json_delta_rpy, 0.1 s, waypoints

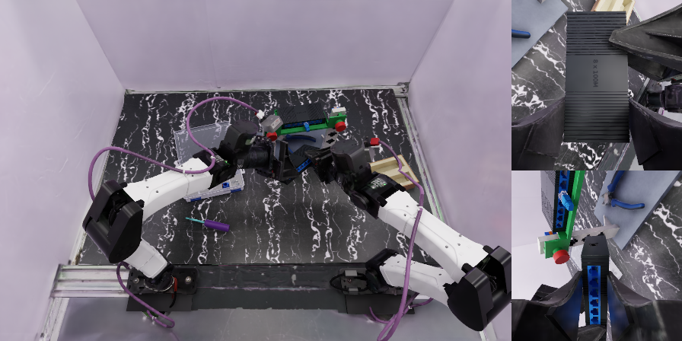R 295 -127 203, 83 19 -52, -43 -38 -82, 27. L 266 -53 191, 33 -82 -46, -61 -56 56, 66. Camera -186 13 939, 51 2 -86, 1 -100 -2

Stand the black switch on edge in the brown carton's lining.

{"right": {"position": {"x": 0.0, "y": -1.2, "z": -1.0}, "rotation": {"roll": -0.1, "pitch": 0.3, "yaw": -0.2}, "grip": 0.16}, "left": {"position": {"x": -1.1, "y": -2.1, "z": 1.3}, "rotation": {"roll": -0.7, "pitch": 0.2, "yaw": -0.6}, "grip": 1.00}}
